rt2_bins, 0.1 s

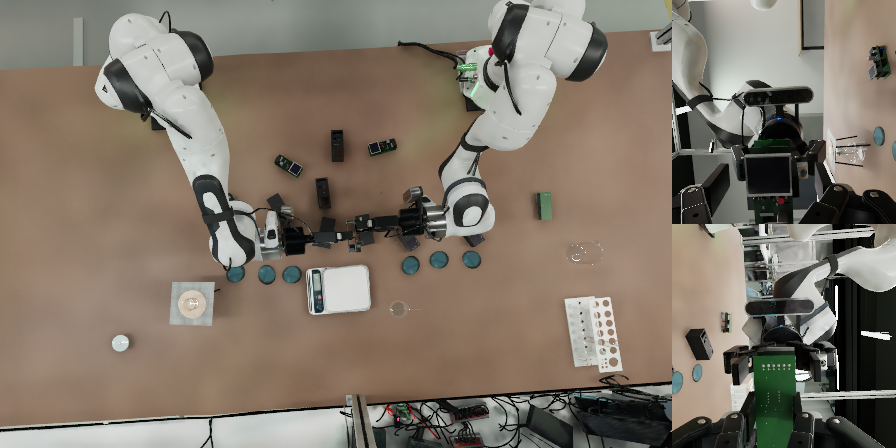R 484 3 288, -3 100 0, 2 0 100, 35. L 461 31 288, 2 -100 0, 0 0 -100, 74. Camera 584 -39 1525, -11 1 -99, 7 100 0

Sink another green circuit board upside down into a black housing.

0 128 128 129 128 128 128 255 127 133 128 128 128 128 40
